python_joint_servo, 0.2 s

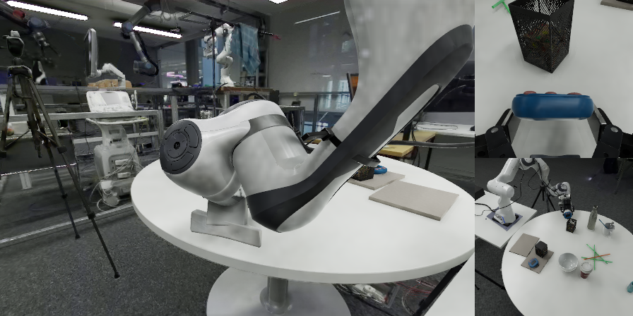R joints 91 55 -46 -107 -20 128 127, 501 312 51, 47 -68 -56, -83 -56 -1, 78. Camera 71 625 300, 82 -51 -26, -53 -85 1
arm.servo_j([1.588, 0.965, -0.796, -1.860, -0.351, 2.242, 2.216])
arm.gripper.move(0.078)

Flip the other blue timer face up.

arm.servo_j([1.582, 1.006, -0.790, -1.841, -0.359, 2.235, 2.213])
arm.gripper.move(0.038)
